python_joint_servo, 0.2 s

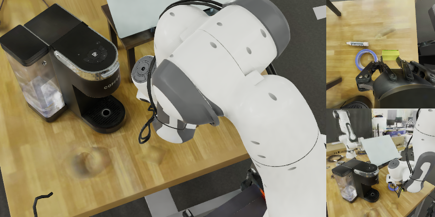R joints 37 28 -36 -144 -29 162 -47, 432 -71 64, -4 -42 -91, -98 20 -5, 52. Camera -106 384 1176, 46 -30 -84, -55 -84 0
arm.servo_j([0.639, 0.488, -0.625, -2.506, -0.508, 2.819, -0.824])
arm.gripper.move(0.052)

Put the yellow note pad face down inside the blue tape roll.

arm.servo_j([0.243, 0.388, -0.344, -2.476, -0.252, 2.858, -1.189])
arm.gripper.move(0.011)
